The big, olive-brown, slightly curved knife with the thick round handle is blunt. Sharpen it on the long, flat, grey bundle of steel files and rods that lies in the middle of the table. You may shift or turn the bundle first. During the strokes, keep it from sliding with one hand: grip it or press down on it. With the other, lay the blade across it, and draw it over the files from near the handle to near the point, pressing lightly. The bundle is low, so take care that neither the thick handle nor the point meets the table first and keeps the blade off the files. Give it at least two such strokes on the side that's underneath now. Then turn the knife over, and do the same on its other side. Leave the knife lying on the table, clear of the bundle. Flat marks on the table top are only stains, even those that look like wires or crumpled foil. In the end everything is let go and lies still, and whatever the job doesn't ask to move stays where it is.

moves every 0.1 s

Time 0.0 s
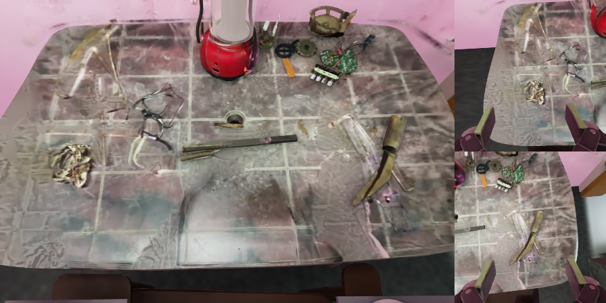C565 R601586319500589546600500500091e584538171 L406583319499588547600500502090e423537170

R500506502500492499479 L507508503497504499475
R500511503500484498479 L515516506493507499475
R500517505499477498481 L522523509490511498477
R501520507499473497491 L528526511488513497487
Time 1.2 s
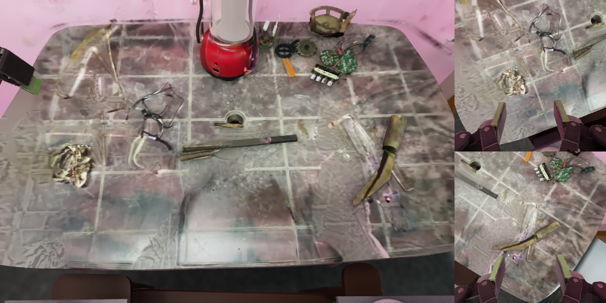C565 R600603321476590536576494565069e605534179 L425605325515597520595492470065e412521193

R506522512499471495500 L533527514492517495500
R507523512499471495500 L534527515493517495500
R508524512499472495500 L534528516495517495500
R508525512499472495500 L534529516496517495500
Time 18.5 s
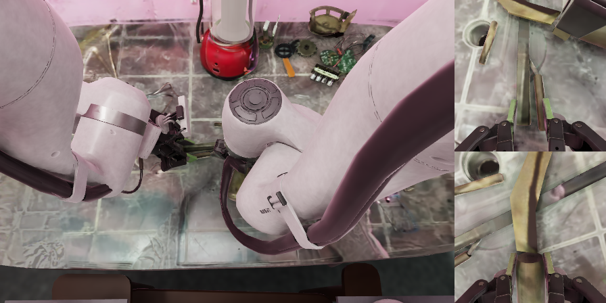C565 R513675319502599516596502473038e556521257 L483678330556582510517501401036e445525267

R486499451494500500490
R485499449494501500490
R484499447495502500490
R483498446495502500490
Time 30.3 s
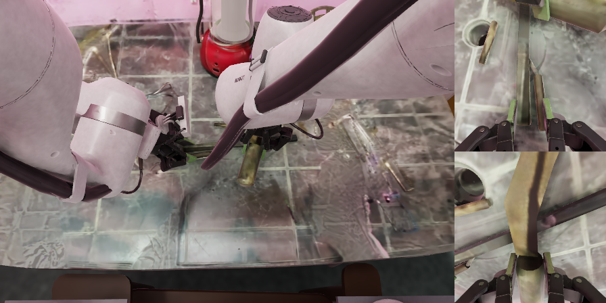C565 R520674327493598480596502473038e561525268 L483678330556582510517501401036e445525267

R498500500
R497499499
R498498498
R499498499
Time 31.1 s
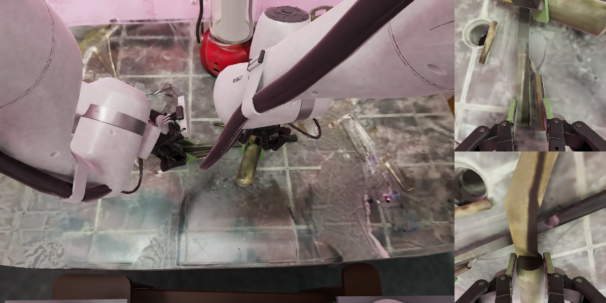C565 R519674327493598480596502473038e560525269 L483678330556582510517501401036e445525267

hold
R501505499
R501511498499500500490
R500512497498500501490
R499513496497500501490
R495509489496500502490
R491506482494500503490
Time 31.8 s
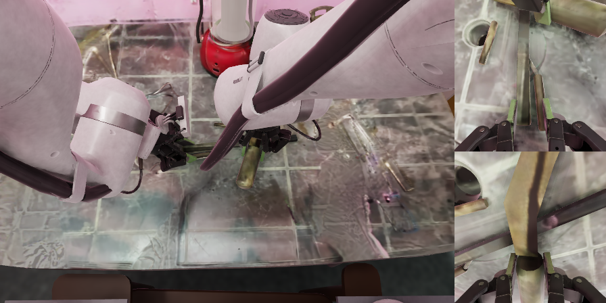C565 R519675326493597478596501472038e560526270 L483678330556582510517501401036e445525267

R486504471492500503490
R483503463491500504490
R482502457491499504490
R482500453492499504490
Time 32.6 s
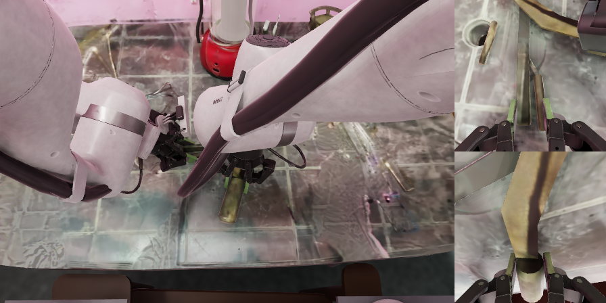C565 R508676305489593465596501473038e559524266 L483678330556582510517501401036e445525267

R487492455
R491487467
R496473483502501505490
R498460494504500509490 L500499500
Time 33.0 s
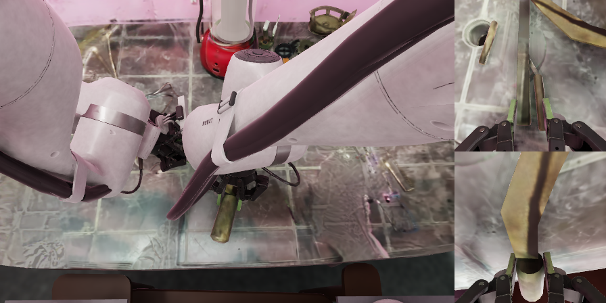C565 R505673296489592463597502474038e560522261 L483678330556582510517501401036e445525267

R500454498505499511490
R501451501506496517490 L500495500500500500529
R502452503508494522490 L500492500500500500529
R503454506509492525490 L501471498497499497533
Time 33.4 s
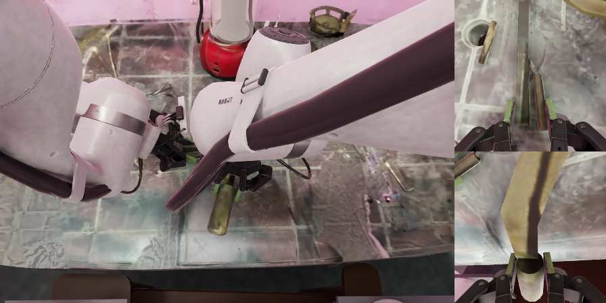C565 R503660298476592468596517479038e567516252 L483677330556582510516501401047e444525266

R504456507510492526490 L501450496495498494527
R504457508511491526490 L502446491490495489517
R503458507511491527490 L502450486487493484507
R502462507511491527490 L501461481484492481500
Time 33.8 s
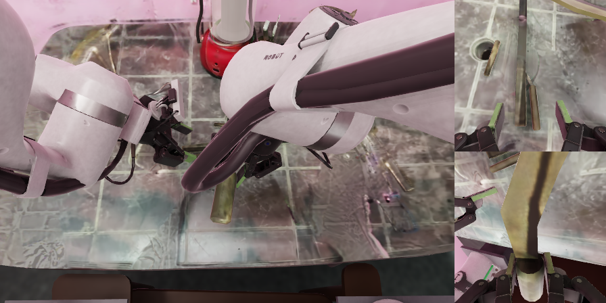C565 R502648302457586474590542490038e575513243 L485666328564576504517490402069e438520262

R501466507511492527490 L500471479482492481500
R501472507511492527490 L501477480482492481500
R501476507511492527490 L502479482481492482500
R501480508511492527490 L503479483481492482500
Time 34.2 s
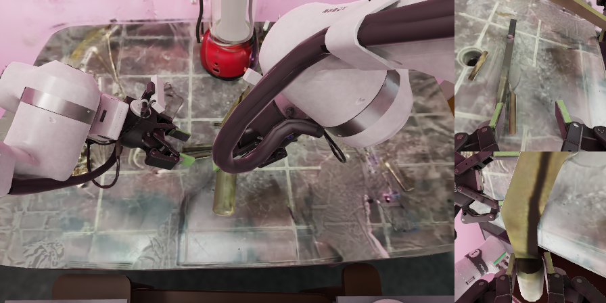C565 R502639304438575477577564503038e580512239 L485659322578562496519470407069e433519261

R501483509511492527490 L502480484481492482500
R501486509512493527490 L502481485481493482500
R501488510512493527490 L501483486481493482500
R501492510512493527490 L501485487481493483500
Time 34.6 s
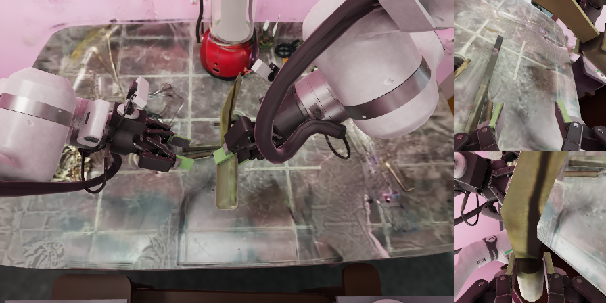C565 R501633305423559476557581517038e582512241 L486653317589544492517450415069e431520264

R500496511512493527490 L501486488481493483500
R500501512511494527490 L501486488480493483500
R499503514511494526490 L502486490480493482500
R499505517511494526490 L502486491480492482500
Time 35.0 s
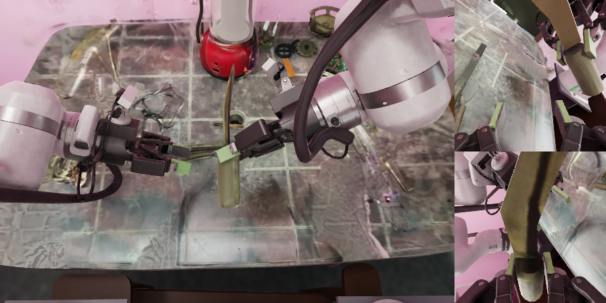C565 R502630305412540473532590530038e580514248 L487648311596525489509433426069e430523269

R498507518512495526490 L502487492481492482500
R498509519512495526490 L502487494481491482500
R498511519511495526490 L503488495481491482500
R498512518508497518490 L504488495481491482500
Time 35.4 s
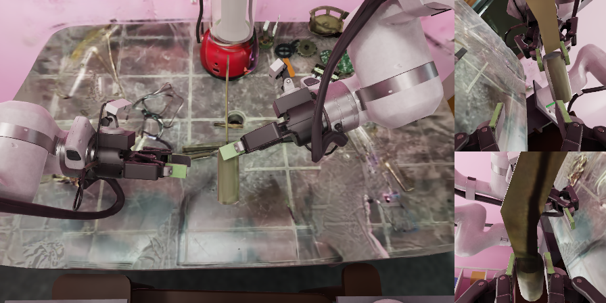C565 R501629306407519468505592540038e576517260 L487642306600505491498420440069e430527276

R499512516505500511490 L505488495480491482500
R498511514504502505490e495510521 L518488497482491484500
R498506511503503503490 L528488499484492486500
R499503510503503503490 L530491501487494490500
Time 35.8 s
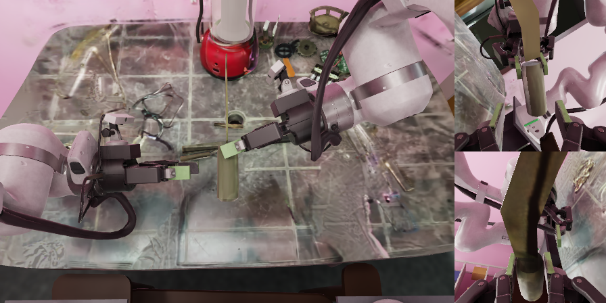C565 R501631308407515467499591542038e574520266 L492638302599487498487413453069e432531281

R499503509502503502490 L530493504491496494500
R499504507502503501490 L527496506495497498500
R499505504 L525497508497497500500
R499504501 L523498507497498501500
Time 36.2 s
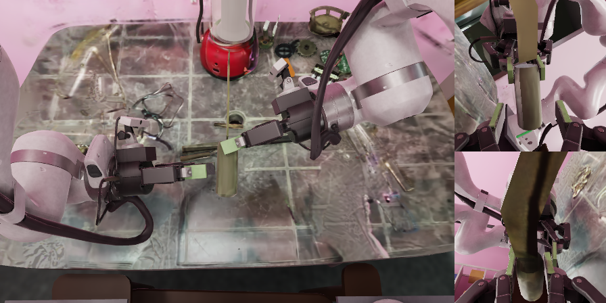C565 R501632310406514469499590544038e574521267 L499636302598482500484411457069e434532282

R499503500 L521498507498498501500
R500502500 L518499506498498502500
L516499507499498502500
L516499507499498502500
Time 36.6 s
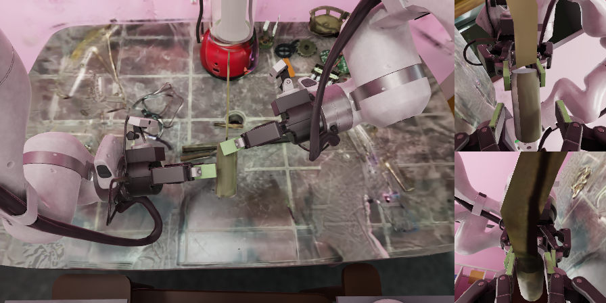C565 R501632310406514469499590544038e574521268 L503635302598481501483411457069e436532281

L516499507499499503500
L516499507498499503500
L513500507498499503500
L510502507499499504500
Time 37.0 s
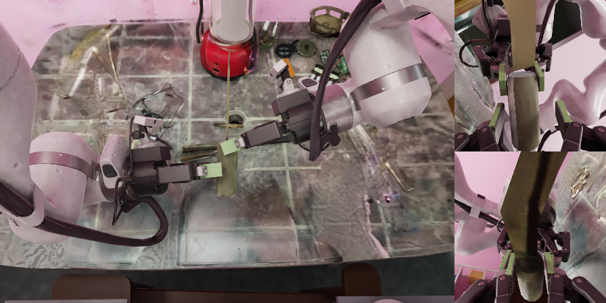C565 R501632310406514470499590544038e574521268 L505634302598480501482411458069e436531280

L508503507499499504500
L507503507499498504500
L507503507499498504500
L507503507499499504500
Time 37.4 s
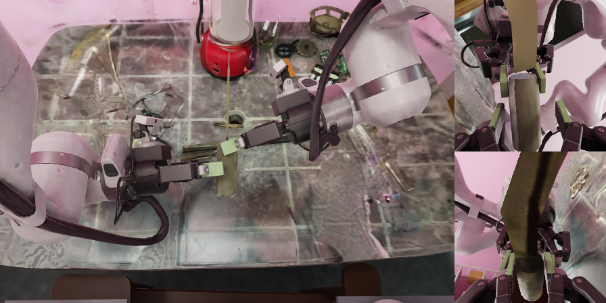C565 R501633310406514470500590544038e574521268 L506634303598481502484411458069e437531280

L506502504499499503500
L504501503
L501500502
hold
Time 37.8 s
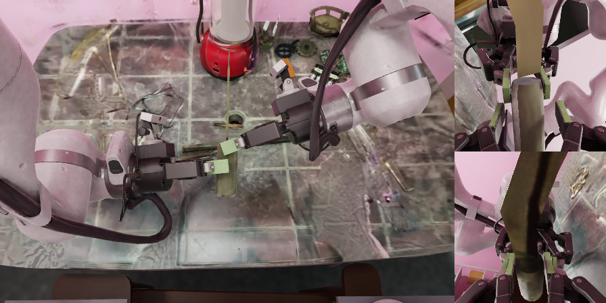C565 R501633310406514470500590544038e574521268 L507635304599483502486410458069e437530278

L498501500
L498501499
L498501499
hold
hold
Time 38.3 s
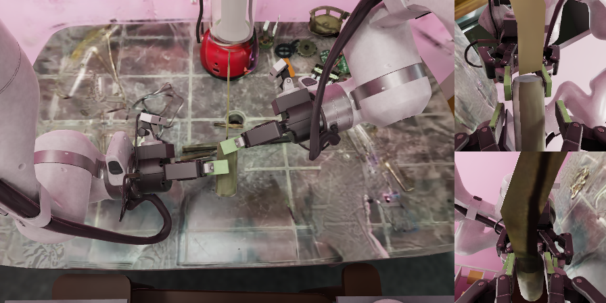C565 R501632310406514470499590544038e574521267 L507635304599483503486410459069e437530278

hold
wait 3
L500499500501500499460
L500499500501500499460
L500499500501500499460
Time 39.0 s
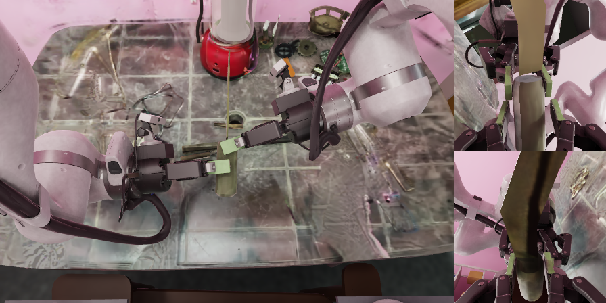C565 R501632310406514470499590544038e574521267 L507635304599484503486410459051e437530278

L500499500501500499460
L500499500500500499460
L500499500500500499460
L500499500500500499460
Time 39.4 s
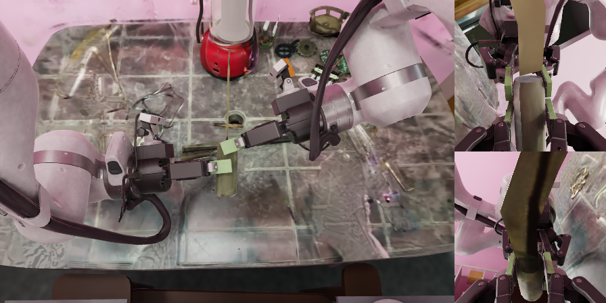C565 R501632310406514470500590544038e574521267 L507635304599484503486410458042e437530278

L500499500500500499460
hold
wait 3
R500500500500500500531
R500500500500500501531
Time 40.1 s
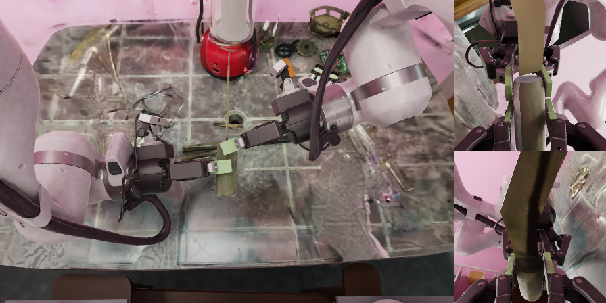C565 R501632310406515470500590544042e574521267 L507635304598483503486410459042e437530279

R500500500500500501531
R500500500500500501524
R500501500500500501515
R500501500499500501506
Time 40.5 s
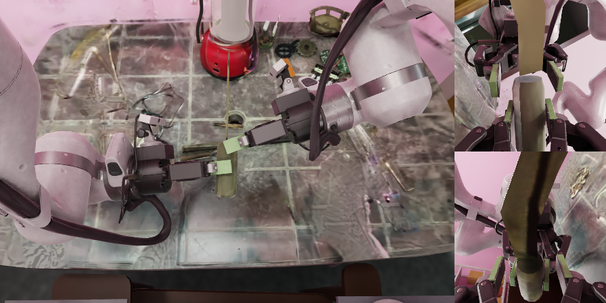C565 R501632310406515470500590544070e574521267 L507635303598483503485410458042e438530279

hold
hold
hold
hold
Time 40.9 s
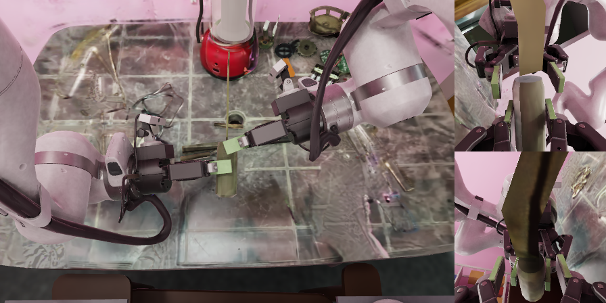C565 R501632310406514470499590543069e574521267 L507635304598482503485410458042e438530279

R500502501
R500502501
R500501502
R509499505 L489503500499501503490
R518497509 L478506500498501506490
